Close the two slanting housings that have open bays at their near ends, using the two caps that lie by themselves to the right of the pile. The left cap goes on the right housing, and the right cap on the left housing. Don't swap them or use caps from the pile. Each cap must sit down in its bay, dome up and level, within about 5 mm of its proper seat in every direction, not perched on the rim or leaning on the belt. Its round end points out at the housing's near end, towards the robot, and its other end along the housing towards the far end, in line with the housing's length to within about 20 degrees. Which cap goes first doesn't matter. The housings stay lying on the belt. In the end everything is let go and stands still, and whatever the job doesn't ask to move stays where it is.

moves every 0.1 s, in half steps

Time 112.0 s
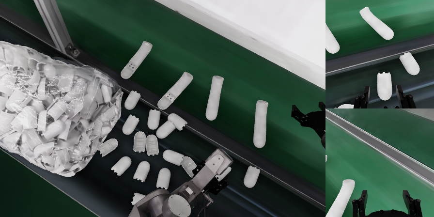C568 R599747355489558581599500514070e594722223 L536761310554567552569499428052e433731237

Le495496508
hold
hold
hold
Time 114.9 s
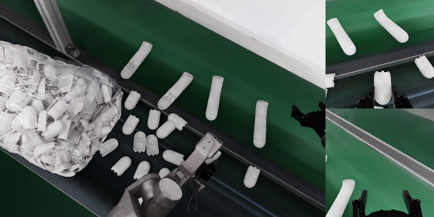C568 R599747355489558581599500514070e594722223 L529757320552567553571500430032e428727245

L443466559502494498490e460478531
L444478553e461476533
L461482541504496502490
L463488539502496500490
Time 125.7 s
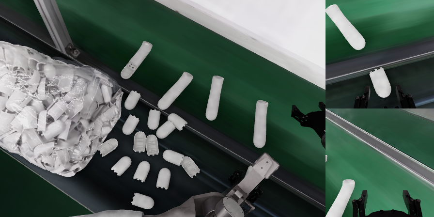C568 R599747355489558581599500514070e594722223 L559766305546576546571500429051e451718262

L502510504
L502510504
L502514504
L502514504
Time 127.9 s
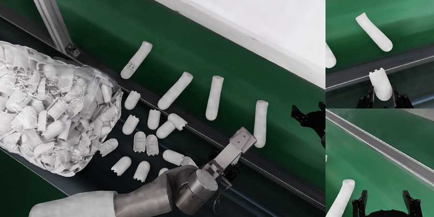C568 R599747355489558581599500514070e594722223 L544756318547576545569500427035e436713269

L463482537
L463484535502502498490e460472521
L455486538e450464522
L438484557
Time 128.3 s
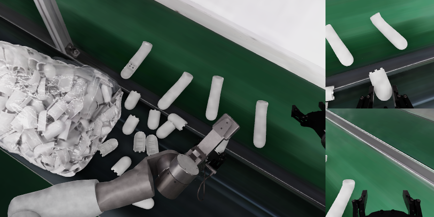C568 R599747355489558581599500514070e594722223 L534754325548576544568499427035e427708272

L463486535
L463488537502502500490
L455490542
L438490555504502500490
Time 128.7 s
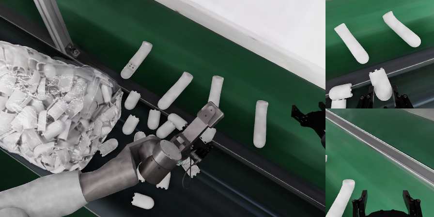C568 R599747355489558581599500514070e594722223 L526753332549576543566499425035e420703274

L461490537
L459492537
L453494540502502500490
L438496555
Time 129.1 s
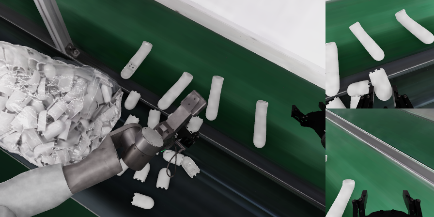C568 R599747355489558581599500514070e594722223 L516753339550576543566499424035e413699274

L459494537
L461494535502502500490
L455494540
L436496555502502500490
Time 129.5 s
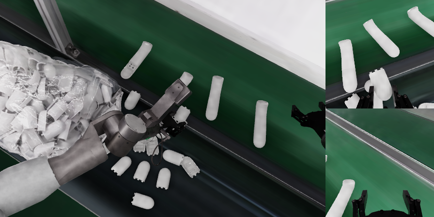C568 R599747355489558581599500514070e594722223 L507753347551575541564499423035e408694274

L459494537
L459496537
L457496540
L438496553502502502490
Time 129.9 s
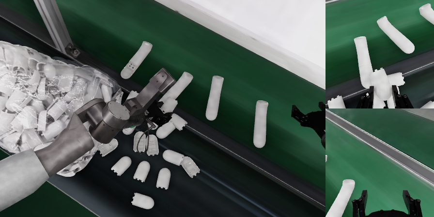C568 R599747355489558581599500514070e594722223 L498754354551575541563499422035e405690275

L459494537
L459496537
L455498540
L438498551502502500490
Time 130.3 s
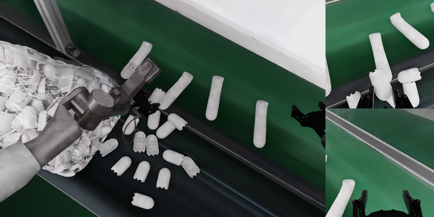C568 R599747355489558581599500514070e594722223 L489754361552576540562499422035e403686275

L461496535
L459498537
L455500540
L442500551502502502490
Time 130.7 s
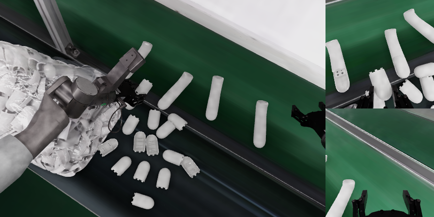C568 R599747355489558581599500514070e594722223 L479755369552575540561499421035e402684276

L465498533
L470496531e508502505
L472498530e510504505
L469500533
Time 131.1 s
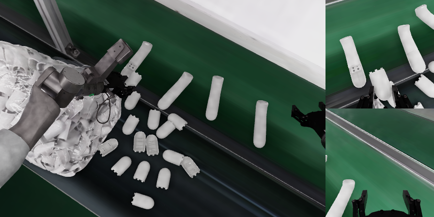C568 R599747355489558581599500514070e594722223 L472755375552576540561500421035e404683277

L474500526
L487496515
L491496513
L493498513
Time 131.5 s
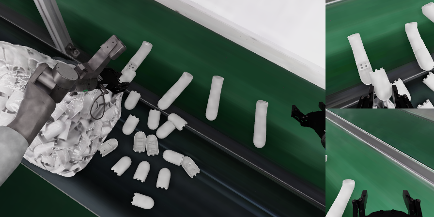C568 R599747355489558581599500514070e594722223 L468756378552576540561500421035e405683278

L491496515
L493496513
L493496511
L493498511
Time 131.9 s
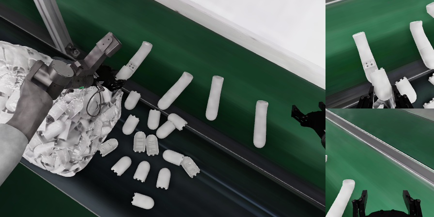C568 R599747355489558581599500514070e594722223 L465756380552576540561500421035e406682279

L495496510
L499496508
L502496506
L506496502
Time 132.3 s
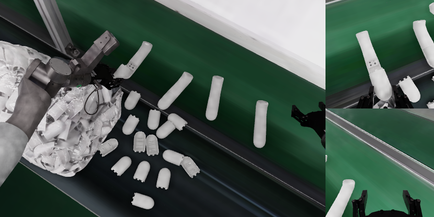C568 R599747355489558581599500514070e594722223 L463757381552576540561500421035e407682279

L506494502
L506494502
L506494502
L506496500
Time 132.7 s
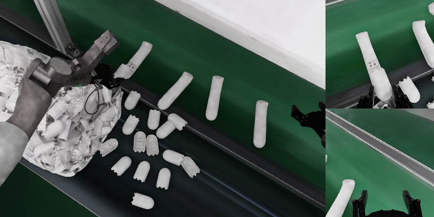C568 R599747355489558581599500514070e594722223 L464756381552576540561500421035e407682280

L504498500
hold
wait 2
L507512513502498502490
L512524527502494504490
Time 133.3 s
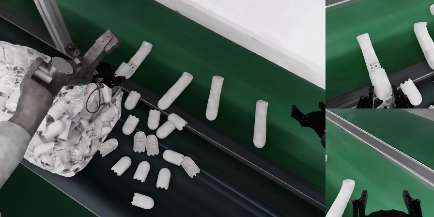C568 R599747355489558581599500514070e594722223 L465757384551575541562501421035e409683280

L514524519500496504490
L509524511500496502490
L505526514
L507526511500498502490
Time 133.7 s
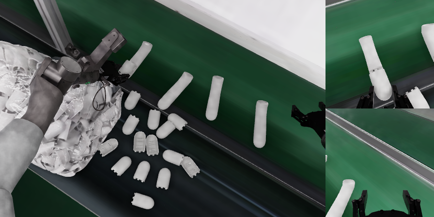C568 R599747355489558581599500514070e594722223 L467761387549576543563503423035e416684283

L504520506
L502518504
L500520504
L502520502
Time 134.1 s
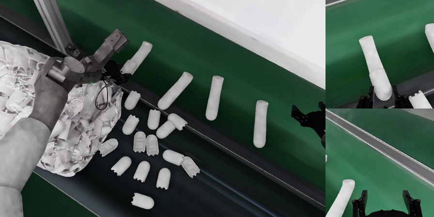C568 R599747355489558581599500514070e594722223 L468763389549576544564503423034e420685284

L502518500
L502514502
L504510506
L502510502
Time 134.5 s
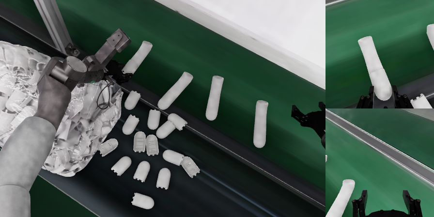C568 R599747355489558581599500514070e594722223 L469764390549576543563503423034e424686285

L498508500
L496506498
L496506498
L498506496
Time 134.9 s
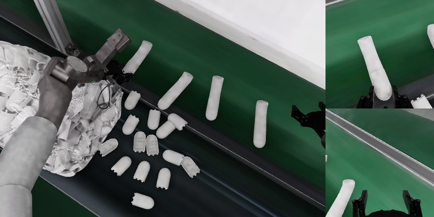C568 R599747355489558581599500514070e594722223 L469765390549576543563503423034e425686285

L498506496
L496506496
L496504498
L496504498
L496504498
L498502498
hold
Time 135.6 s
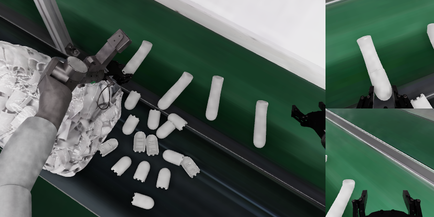C568 R599747355489558581599500514070e594722223 L469765390549576543563503423034e424686285

hold
hold
hold
L498502500500498500514
L498502500500498500507
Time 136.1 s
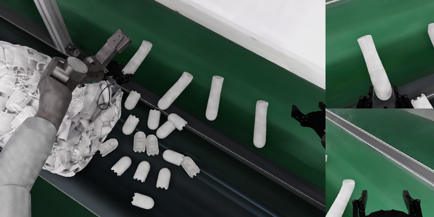C568 R599747355489558581599500514070e594722223 L469765390548576544564504423039e424686285

hold
hold
hold
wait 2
L493476493
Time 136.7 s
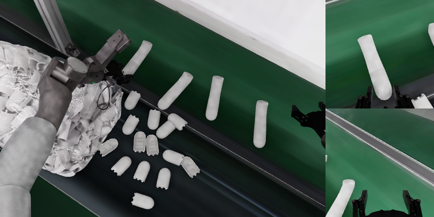C568 R599747355489558581599500514070e594722223 L469765389548576543564503423041e422686284

L485450487
L473432484502502500528
L478424482504502498528
L476438478502502498519
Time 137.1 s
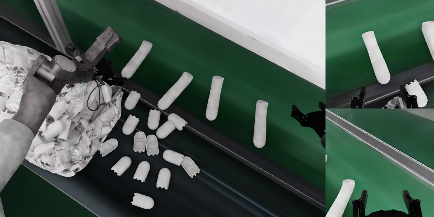C568 R599747355489558581599500514070e594722223 L462756384547577543565503424067e409682281

L478448478
L491466491
L502478502
L510486505
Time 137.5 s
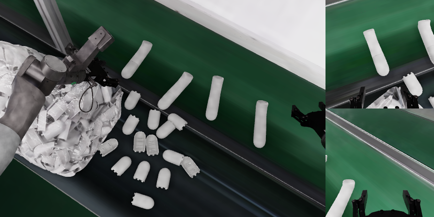C568 R599747355489558581599500514070e594722223 L459752382548577542564503423069e404680278

L508486505
L508486505
L508486505
L508490503
L506494502
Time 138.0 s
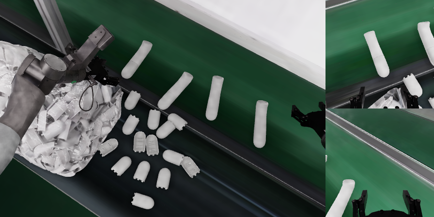C568 R599747355489558581599500514070e594722223 L460751383548577543564503423069e404680278

L504496500
L504498500
hold
hold
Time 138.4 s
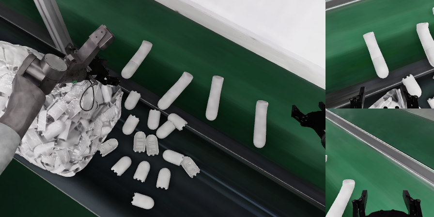C568 R599747355489558581599500514070e594722223 L460750382548576543564503423069e404680278

hold
hold
hold
hold
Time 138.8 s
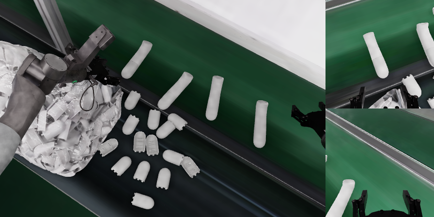C568 R599747355489558581599500514070e594722223 L460750382548576543564503423069e404680278

hold
hold
hold
hold
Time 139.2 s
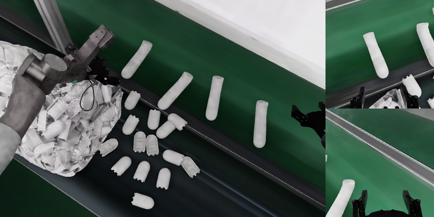C568 R599747355489558581599500514070e594722223 L460750382548576543564503423069e404680278

hold
hold
hold
hold
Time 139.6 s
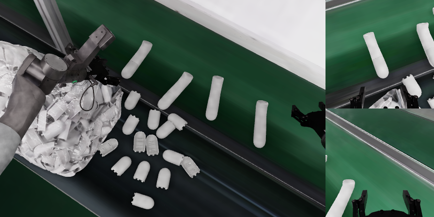C568 R599747355489558581599500514070e594722223 L460750382548576543564503423069e404680278

done
